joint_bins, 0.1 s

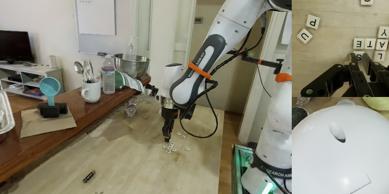R joints -18 1 8 -156 0 156 -12, 386 -64 24, -2 1 -100, -3 100 1, 17. Camera 223 634 518, 35 -86 -38, -92 -39 5

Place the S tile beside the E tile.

128 128 128 128 128 128 128 1
